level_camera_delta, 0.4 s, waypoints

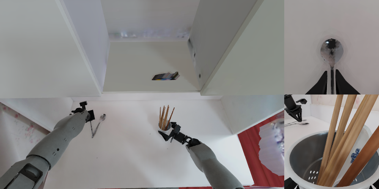R 135 889 315, -82 9 57, 57 1 82, 76. L -376 929 401, -10 94 33, 96 0 29, 12. Base. Camera 943, 0 84 54, 100 0 0

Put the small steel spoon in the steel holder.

R500500500500500500486 L500500500500500500488 B500500500
